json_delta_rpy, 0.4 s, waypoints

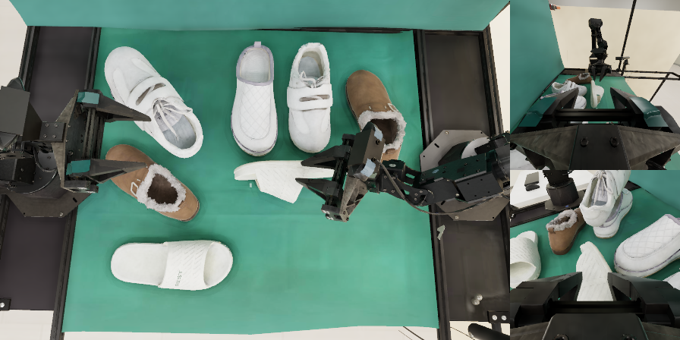R -21 -82 149, 22 85 -47, 93 -33 -15, 30. L 0 186 274, -1 -100 -6, -100 1 4, 69. Camera -149 10 767, 21 0 -98, 1 -100 0

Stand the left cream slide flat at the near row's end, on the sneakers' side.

{"right": {"position": {"x": -56.6, "y": -21.0, "z": -44.0}, "rotation": {"roll": -5.4, "pitch": -28.8, "yaw": 5.4}, "grip": 0.45}}
